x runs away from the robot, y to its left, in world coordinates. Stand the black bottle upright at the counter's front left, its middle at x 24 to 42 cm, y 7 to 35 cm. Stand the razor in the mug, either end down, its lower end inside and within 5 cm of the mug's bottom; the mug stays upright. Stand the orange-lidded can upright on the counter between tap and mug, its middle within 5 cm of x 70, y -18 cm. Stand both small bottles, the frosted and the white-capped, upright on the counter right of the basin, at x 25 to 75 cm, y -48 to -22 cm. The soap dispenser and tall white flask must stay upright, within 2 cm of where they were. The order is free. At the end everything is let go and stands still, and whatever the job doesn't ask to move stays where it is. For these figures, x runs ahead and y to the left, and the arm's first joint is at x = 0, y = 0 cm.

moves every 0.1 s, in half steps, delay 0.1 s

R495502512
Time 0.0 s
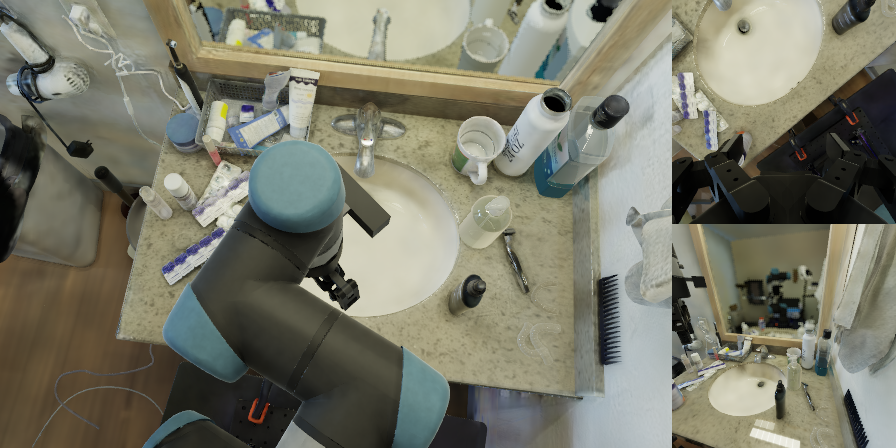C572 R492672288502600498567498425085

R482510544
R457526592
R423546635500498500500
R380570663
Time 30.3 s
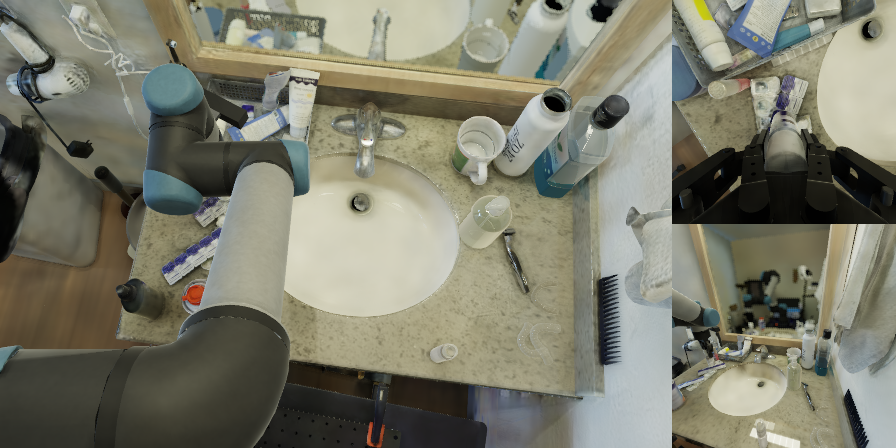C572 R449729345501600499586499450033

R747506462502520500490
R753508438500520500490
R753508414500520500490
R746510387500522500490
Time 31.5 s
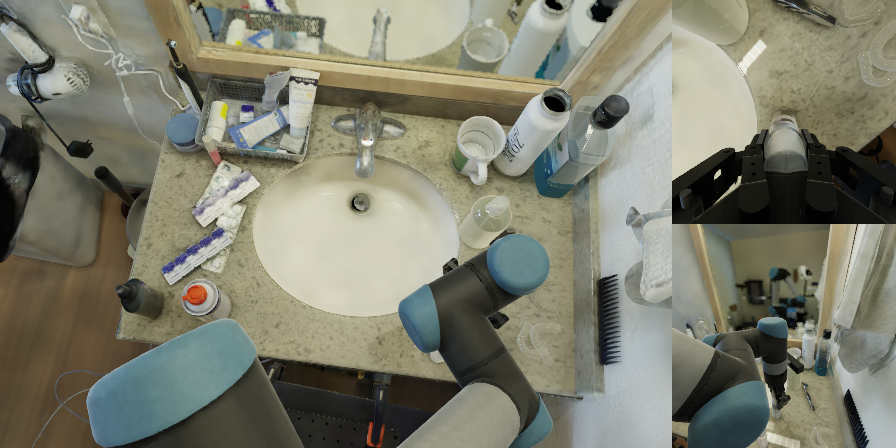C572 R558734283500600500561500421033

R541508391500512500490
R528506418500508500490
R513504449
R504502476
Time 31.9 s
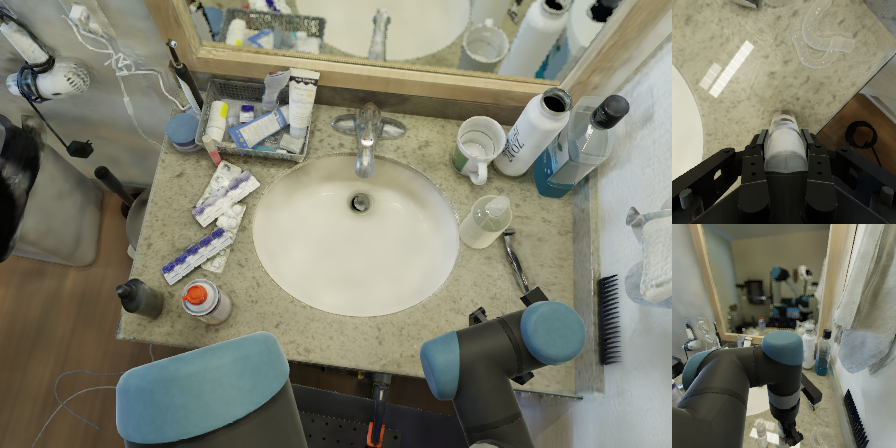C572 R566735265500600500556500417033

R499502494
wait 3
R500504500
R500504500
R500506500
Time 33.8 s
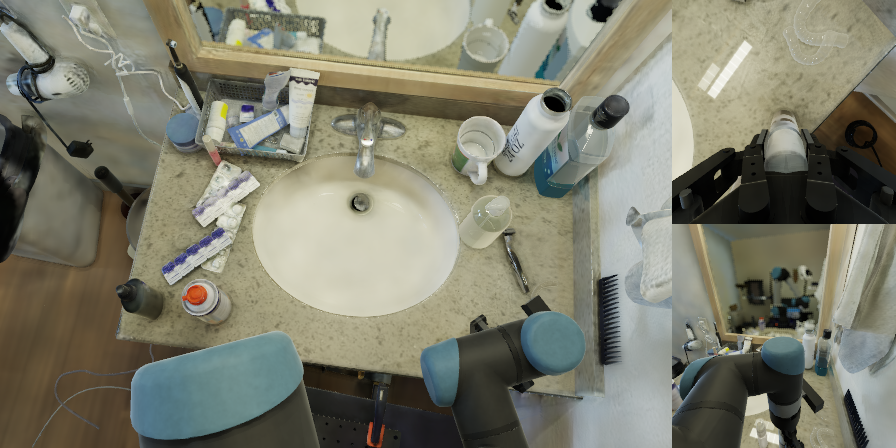C572 R566737263501600500555500416033

hold
R502506500
hold
hold
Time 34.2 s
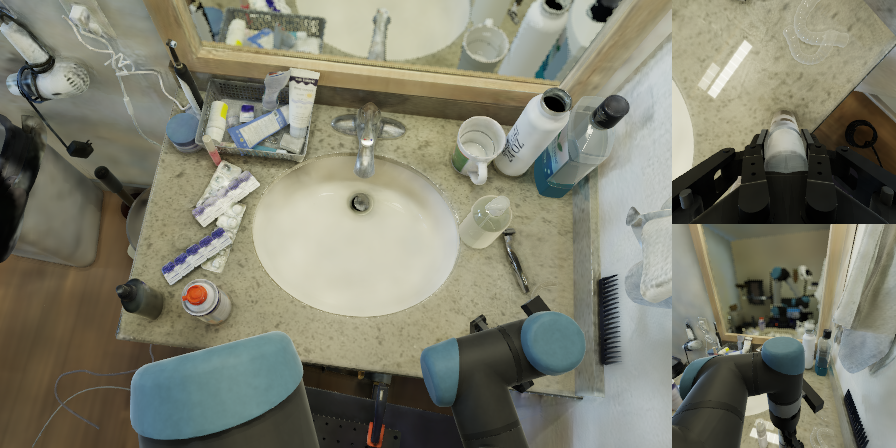C572 R566737263501600500555500416033

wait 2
R500500500500500500520
R500500500500500500520
R500500500500500500520
R500500500500500500515
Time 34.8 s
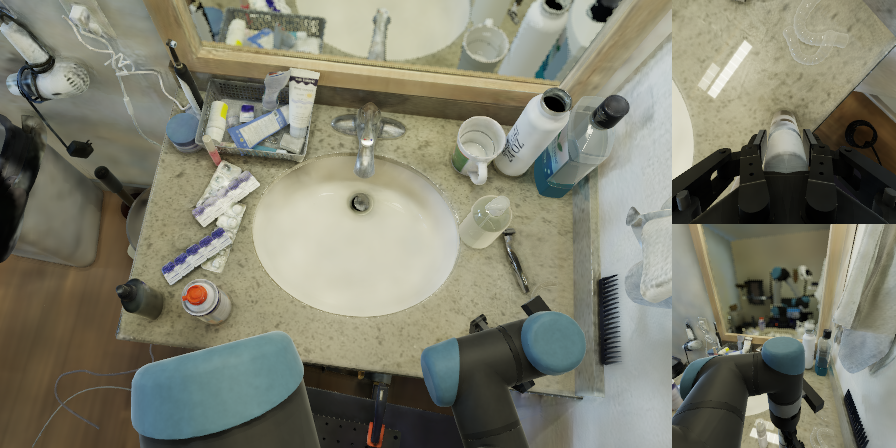C572 R566737263501600500555500416045

R500474500
R500446500
R502406500
R502388500
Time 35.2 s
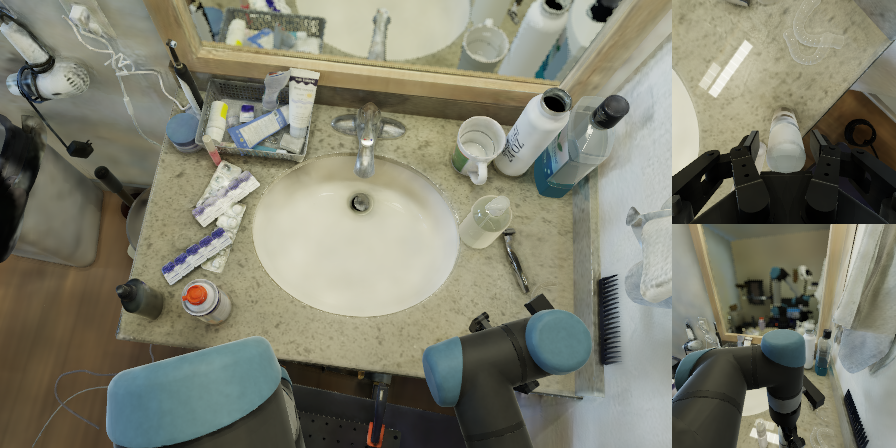C572 R566732263500600500555500416053

R502420500
R502464500
hold
hold
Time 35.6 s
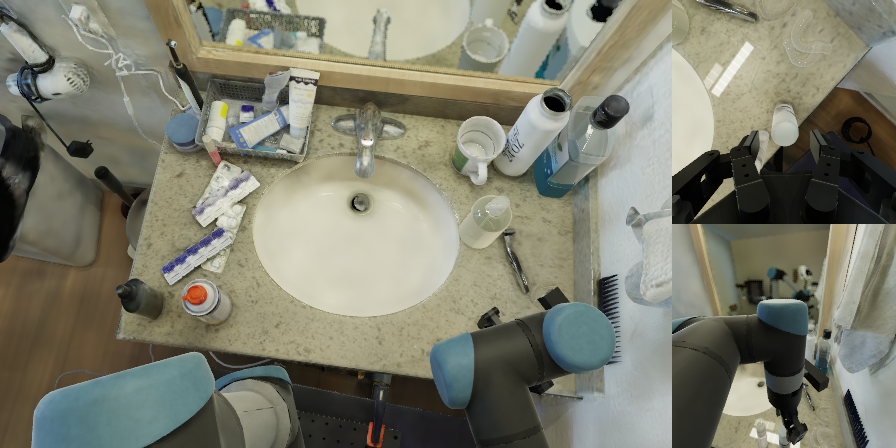C572 R566720263500600500555500416053

hold
R509500509502494498500
R529510533505480494500
R556526568509462489500
R579544602513444485500
R586558625516432481500
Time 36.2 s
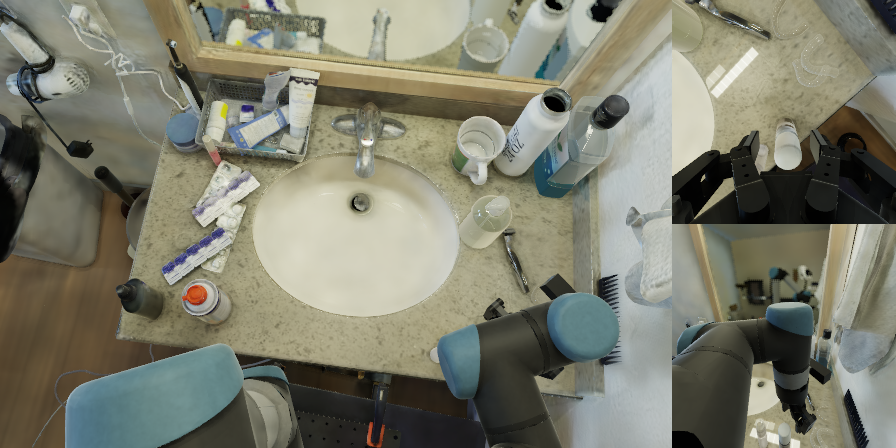C572 R573723270505600504567500425053

R583570639516424479500
R569576641514426477500
R552576632512432479500
R534566608510446483500
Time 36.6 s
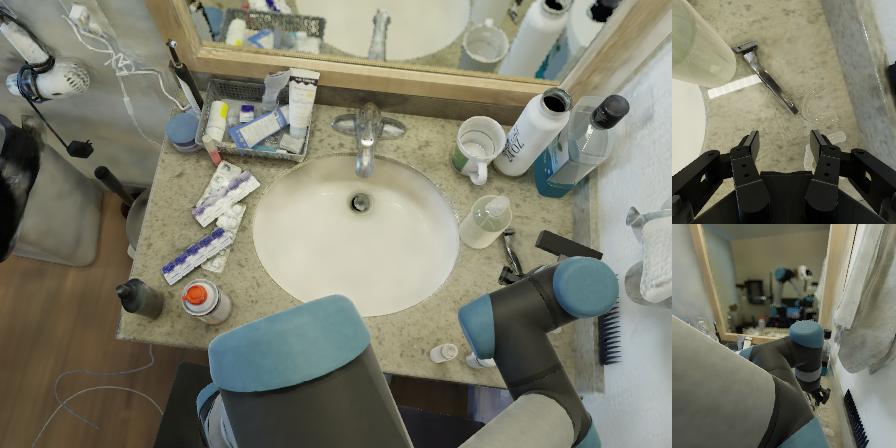C572 R587735294513598518592495462053

R517544570505464488500
R507520533503484494500
R501506510
hold
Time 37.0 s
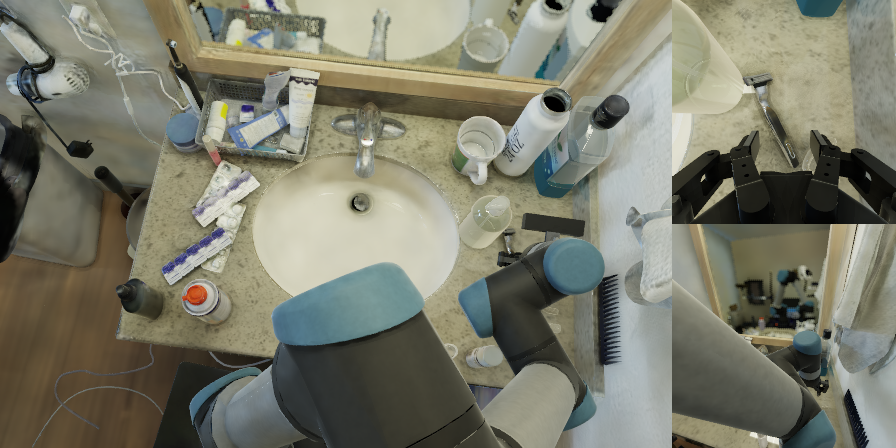C572 R591742306515596524598489481053

hold
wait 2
R497506512504486500478
R494510524508472501478
R494510522508474501479
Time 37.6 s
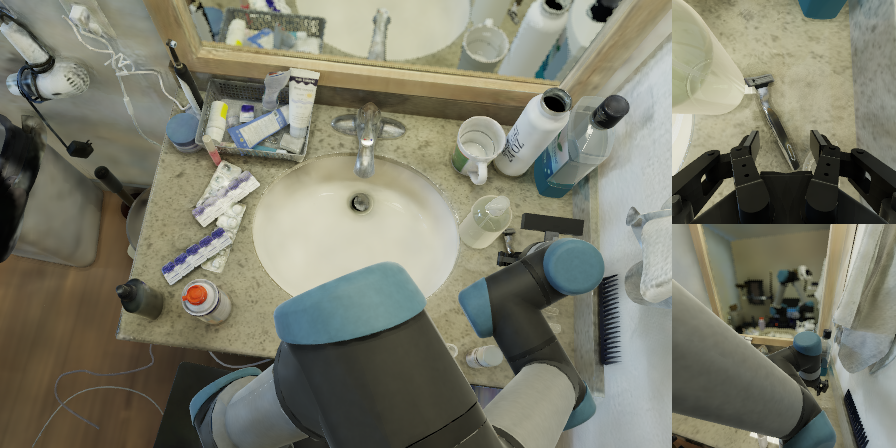C572 R590743307514596526598490486045

R496508522508474499494
R496510524510472499500
R496510522508474499500
R496510520508474501500
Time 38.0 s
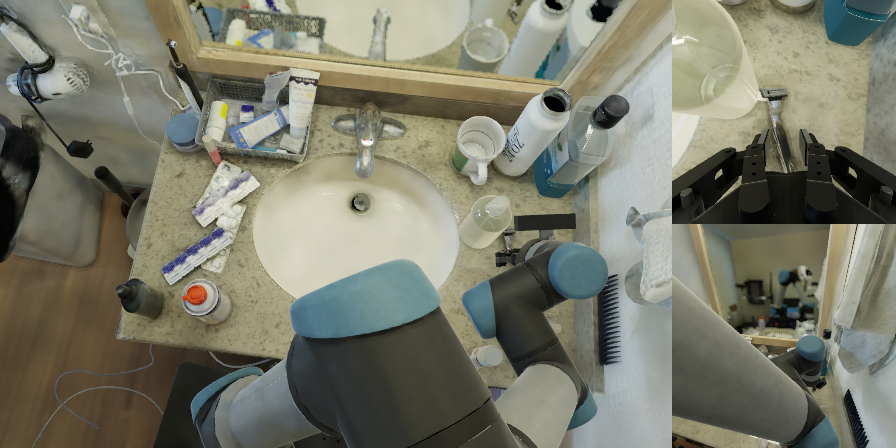C572 R589744311509594533599490503032

R496510522508472501500
R496508520508474501500
R497516514504488500500
R499524508
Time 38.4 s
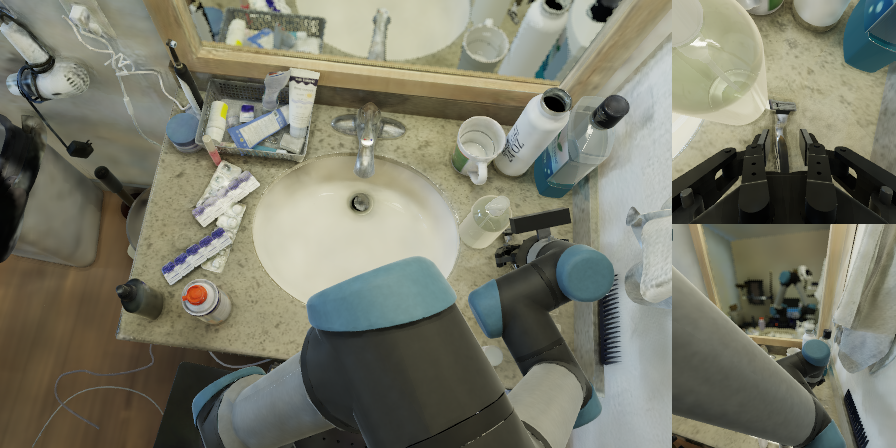C572 R588746315503592539598489518032

R499528508
R500518504
R500510500
R500506500
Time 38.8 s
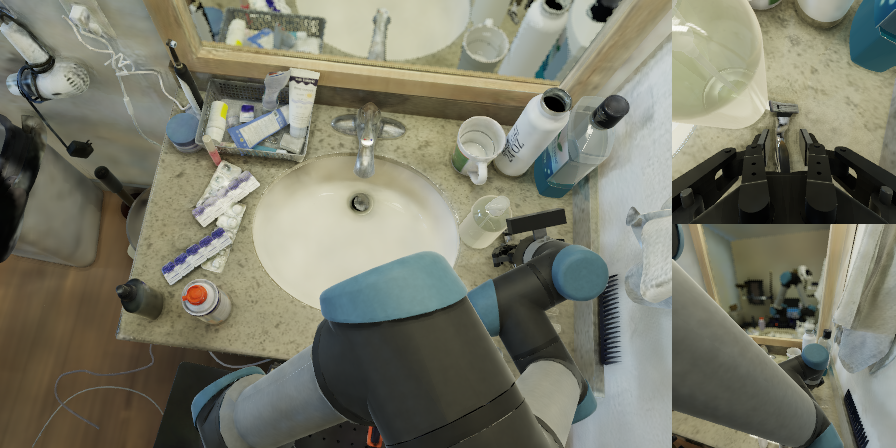C572 R588750316503592539598489518032

R498504500
R498502500500500500469
R500502500500500500469
R500502500500500500469
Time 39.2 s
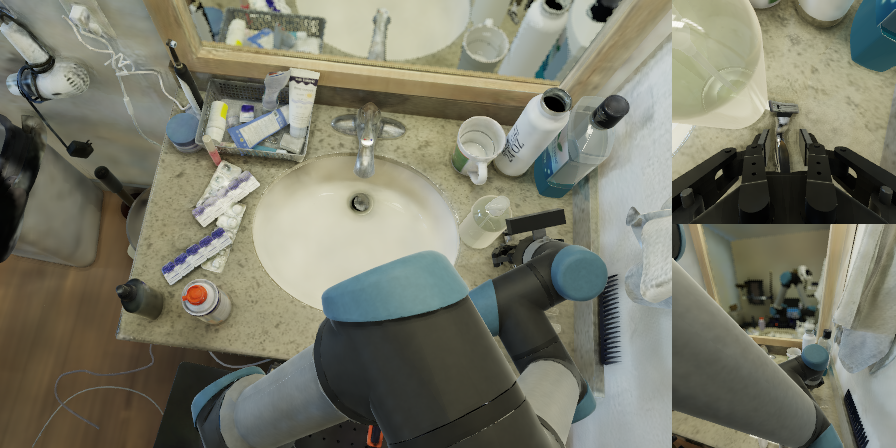C572 R588750316503592539598489518023

R498502498500500500484
R498500498500500500490
R498500498500500500490
R498500500500500502490
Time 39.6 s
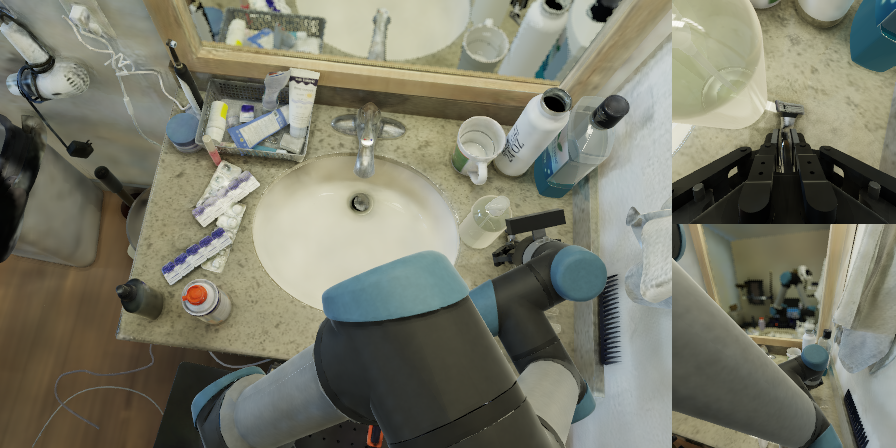C572 R588750316503592539598489518011

hold
hold
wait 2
R500488496
R503474492
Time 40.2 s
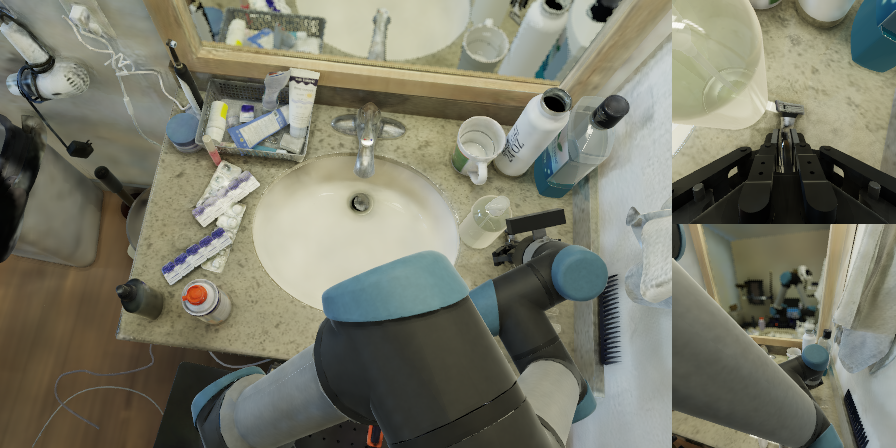C572 R588750316503592539598490518011

R498448462512512499490
R493432431522524500490
R470420413532532501490
R456418417532532501490
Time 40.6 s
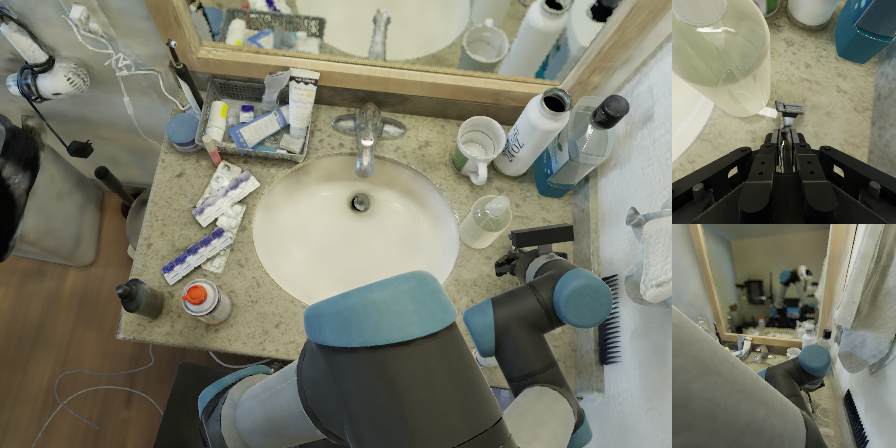C572 R587742308506589546599489508011

R432416437532532499490
R420416452532532499490
R409418481532532499490
R406418499532532499490
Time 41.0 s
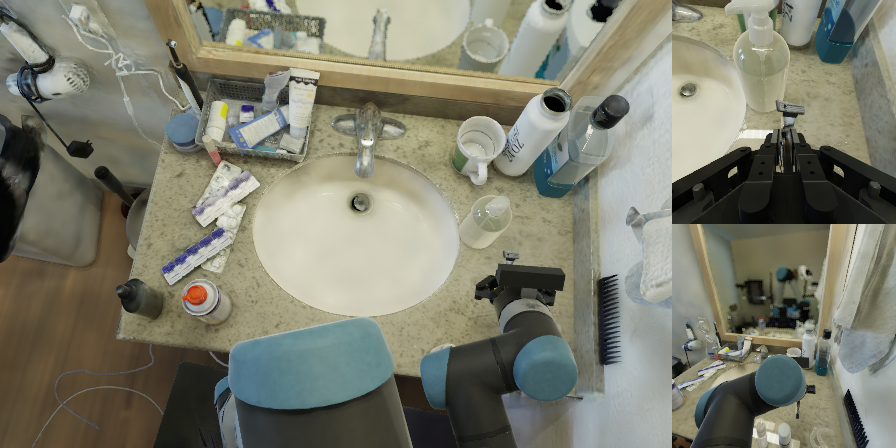C572 R574727297516578561599490486011

R411420532532534499490
R417420550532532501490
R434420576532530501490
R450420586530528501490
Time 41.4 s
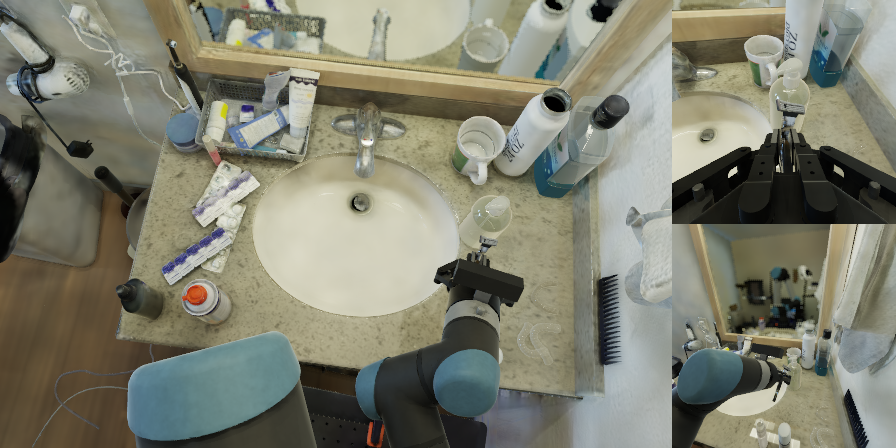C572 R558713303530565570593495465011

R459422594518518500490
R461424595508508501490
R476448562
R489474529
